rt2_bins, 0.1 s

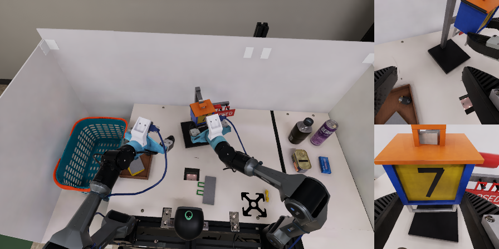R 397 -5 199, 85 36 -38, 39 -92 0, 80. L 305 175 232, 75 -36 -55, -39 -92 7, 96. Camera -142 44 952, 57 2 -82, 6 -100 1

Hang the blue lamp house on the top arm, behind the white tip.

0 129 128 128 128 128 129 151 128 128 128 128 128 128 0
